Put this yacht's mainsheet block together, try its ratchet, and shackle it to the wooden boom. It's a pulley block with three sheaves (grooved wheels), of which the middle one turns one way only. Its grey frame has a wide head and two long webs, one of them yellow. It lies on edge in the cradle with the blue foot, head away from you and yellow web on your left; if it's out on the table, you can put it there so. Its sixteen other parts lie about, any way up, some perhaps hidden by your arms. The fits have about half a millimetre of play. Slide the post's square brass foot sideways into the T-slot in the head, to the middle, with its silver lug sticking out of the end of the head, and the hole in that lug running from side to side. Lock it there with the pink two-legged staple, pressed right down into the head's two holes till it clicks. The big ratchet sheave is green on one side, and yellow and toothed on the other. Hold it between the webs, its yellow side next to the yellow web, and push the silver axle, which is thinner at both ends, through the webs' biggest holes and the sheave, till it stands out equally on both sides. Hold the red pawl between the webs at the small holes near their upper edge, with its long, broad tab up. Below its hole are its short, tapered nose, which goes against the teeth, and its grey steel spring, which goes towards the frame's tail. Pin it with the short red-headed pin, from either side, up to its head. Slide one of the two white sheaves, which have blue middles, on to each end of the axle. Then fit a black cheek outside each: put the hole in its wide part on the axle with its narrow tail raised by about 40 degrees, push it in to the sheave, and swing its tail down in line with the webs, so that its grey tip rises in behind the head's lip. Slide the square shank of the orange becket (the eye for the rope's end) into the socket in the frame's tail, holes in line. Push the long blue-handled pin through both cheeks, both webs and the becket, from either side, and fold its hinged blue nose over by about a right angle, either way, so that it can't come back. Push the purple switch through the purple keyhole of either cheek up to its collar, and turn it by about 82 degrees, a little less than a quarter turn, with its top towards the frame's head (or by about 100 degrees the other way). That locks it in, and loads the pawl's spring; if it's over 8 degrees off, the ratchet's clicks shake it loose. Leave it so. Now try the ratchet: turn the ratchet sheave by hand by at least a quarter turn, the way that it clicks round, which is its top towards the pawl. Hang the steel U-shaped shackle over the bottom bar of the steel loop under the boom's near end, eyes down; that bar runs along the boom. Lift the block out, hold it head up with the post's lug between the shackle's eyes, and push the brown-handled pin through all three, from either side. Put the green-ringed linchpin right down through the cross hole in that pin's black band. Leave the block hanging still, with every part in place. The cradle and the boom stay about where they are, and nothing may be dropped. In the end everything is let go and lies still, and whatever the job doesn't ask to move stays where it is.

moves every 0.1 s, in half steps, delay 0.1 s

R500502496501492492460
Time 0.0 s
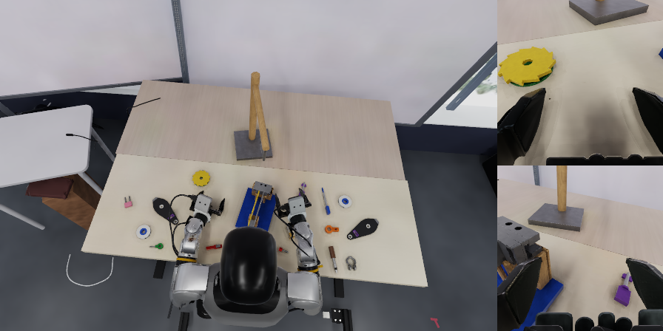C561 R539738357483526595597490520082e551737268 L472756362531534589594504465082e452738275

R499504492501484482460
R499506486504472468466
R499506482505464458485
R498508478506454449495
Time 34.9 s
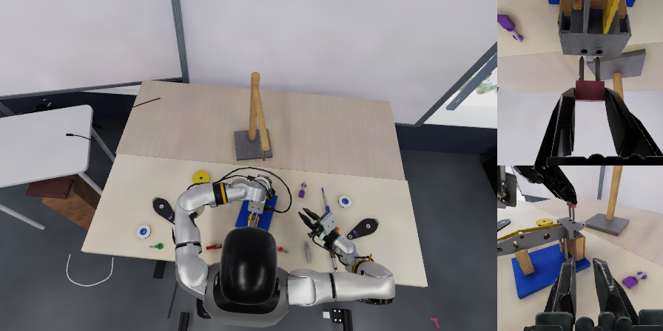C561 R547729336436520574576501565017e582688274 L520725362524576560405505532026e464689327

L496504502
L498504500
L496504500
L498504500
L498502500
hold
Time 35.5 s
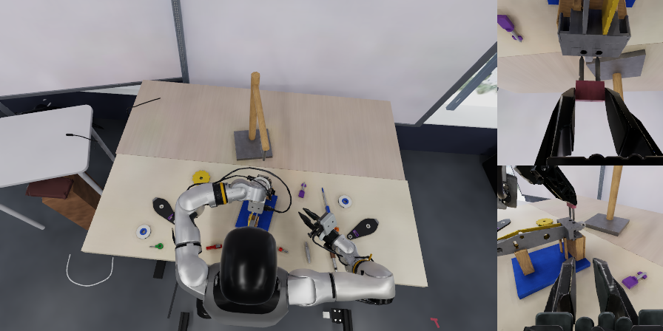C561 R547729336436520574576501565017e582688274 L520726362524576560405505532026e464689327

hold
L498502500
L496502502
L498504502
L500506500
L500508500
L502508500
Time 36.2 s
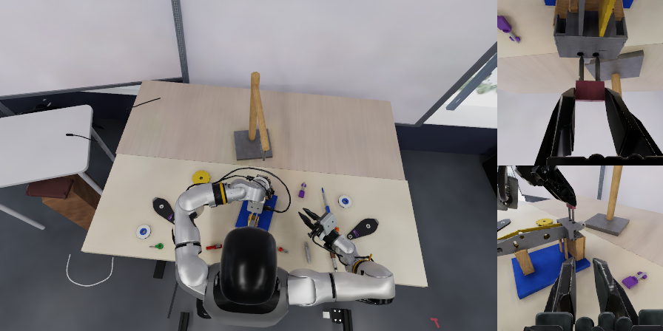C561 R547729336436520574576501565017e582688274 L519726363523577560405504531026e463689327

L502506500
L502506500
L502508498
L502510498
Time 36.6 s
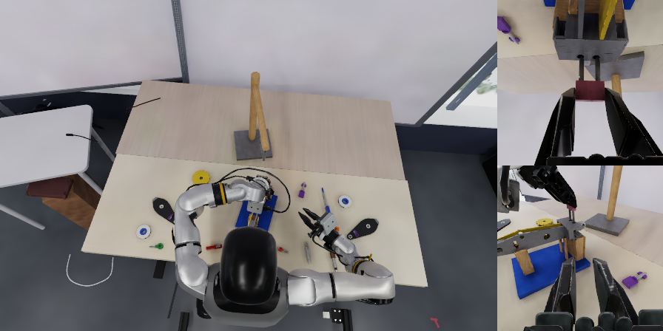C561 R547729336436520574576501565016e582688274 L519727363524576560405505531026e463690327

L504506498
L502504498
hold
hold
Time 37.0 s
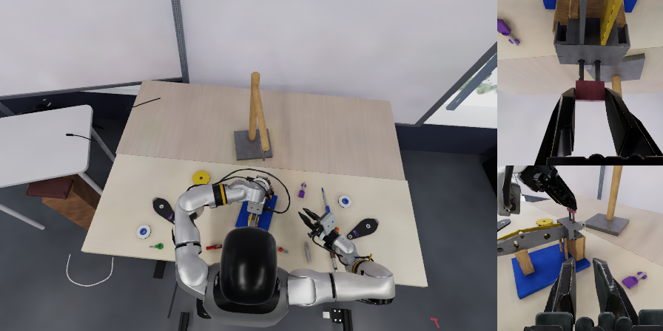C561 R547729336436520574576501565016e582688274 L519728363524576560405505531026e463691327

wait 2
L502504500
L502508500
L502510500
L500512500
L500514500
L500516500
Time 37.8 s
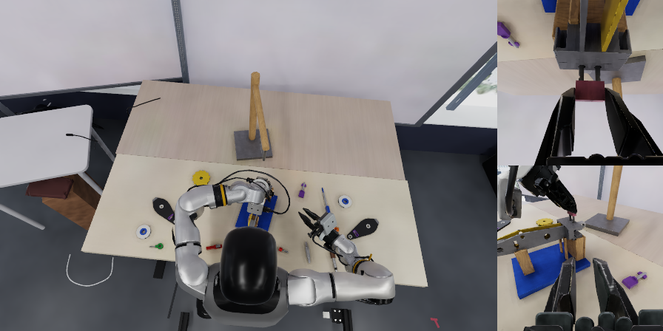C561 R547729336436520574576501565016e582688274 L520730363524576560405505532026e463692327

L500518500
L500518500
L502516500
L500514500
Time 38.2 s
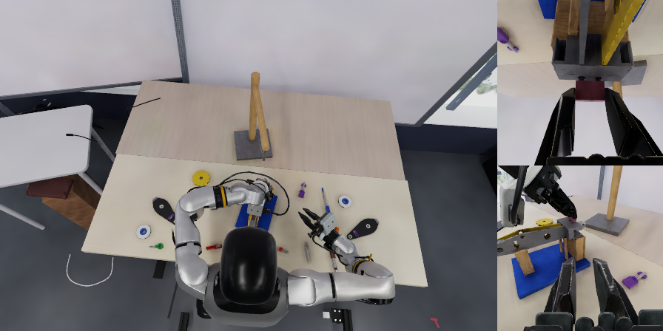C561 R547729336436520574576501565016e582688274 L520733363524576560405505532026e463693327

L500512502
L500512500
L500512500
L500512498
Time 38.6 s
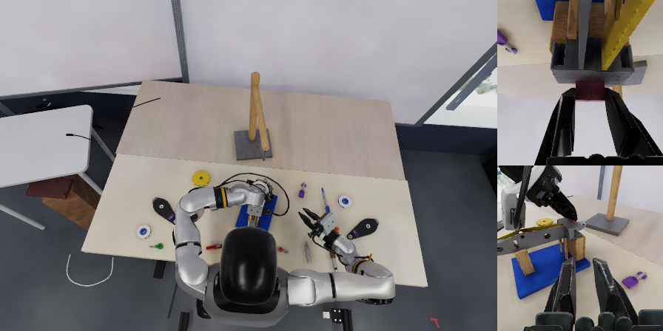C561 R547729336436520574576501565016e582688274 L520734363524576561405504532026e464694327

L500512498
L500510498
L500510498
L500512498
L500512498
L500512498
L500510498
L500512498
L500512498
L500510498
L500512498
L500506498
L500502500500500500490
L500502500500500500514
L500502500500500500507
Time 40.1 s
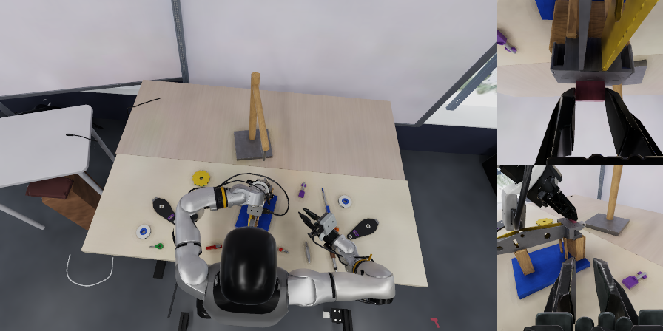C561 R547729336436520574576501565016e582688274 L520734363524576561405504532027e464694327

hold
hold
hold
hold
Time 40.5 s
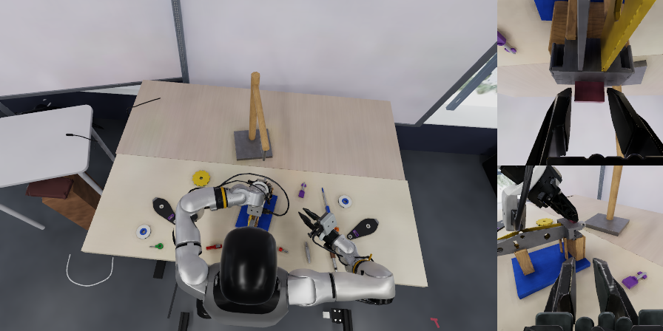C561 R547729336436520574576501565016e582688274 L519734363524576561405504532032e463694327

hold
L497492492
L495484486
L480466477500498500540
L470450470498496498540
L437446491498492498535
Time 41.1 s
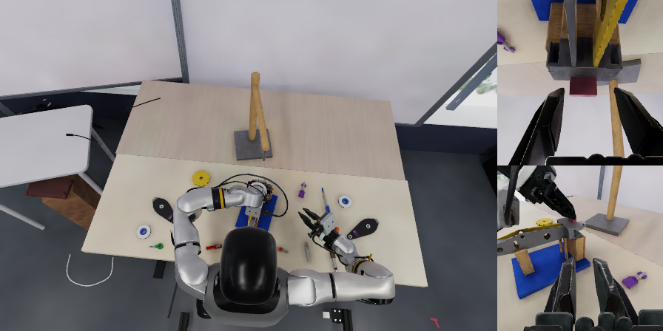C561 R547729336436520574576501565016e582688274 L517731361522576562405503530056e460693326

L411454513498488498516
L380472533500484502505
L374488535500484502500
L372526535498482500500
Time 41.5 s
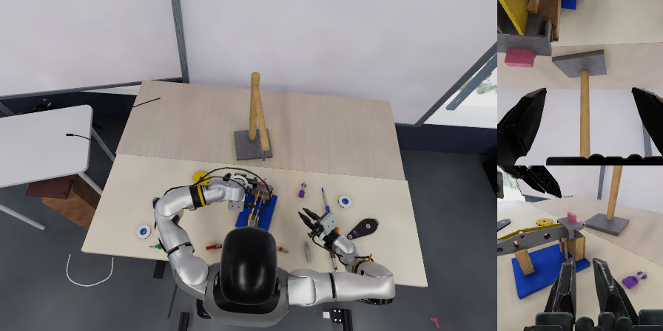C561 R547729336436520574576501565016e582688274 L498724365514575564402502519081e448689323

L378552537498484500500
L387578540500484502500
L391592540502484504500
L402594535502486504500
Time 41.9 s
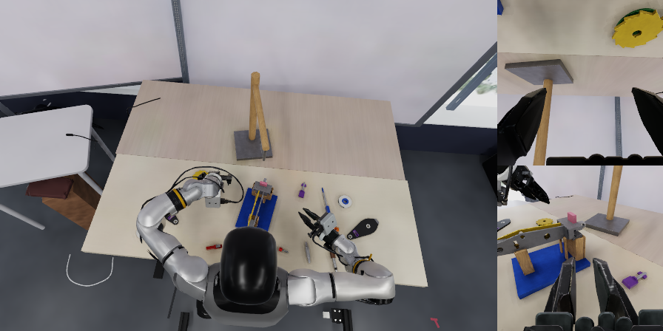C561 R547729336436520574576501565016e582688274 L476735371507577564400502509081e437691316

L410582535504486504500
L432558529504488502500
L449540522502492502500
L475520512
